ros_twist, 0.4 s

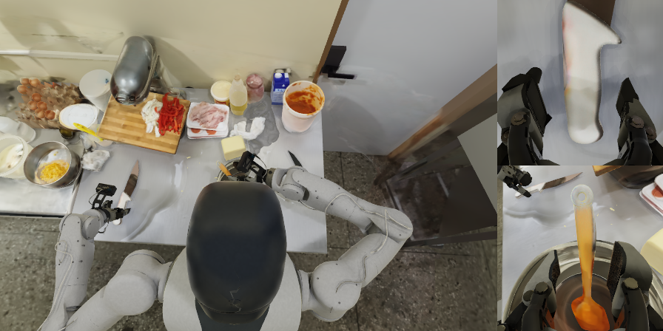R 376 47 210, 23 92 -33, 94 -30 -19, 51. L 244 530 15, 42 -4 -91, -11 -99 0, 70. Camera 58 -28 1165, 34 1 -94, 6 -100 1

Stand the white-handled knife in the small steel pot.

right_twist: {linear: {x: -0.012, y: -0.049, z: 0.033}, angular: {x: 0.00, y: 0.00, z: -0.01}}
right_gripper: {position: 0.051}
left_twist: {linear: {x: 0.000, y: 0.000, z: 0.000}, angular: {x: 0.00, y: 0.00, z: -0.02}}
left_gripper: {position: 0.028}
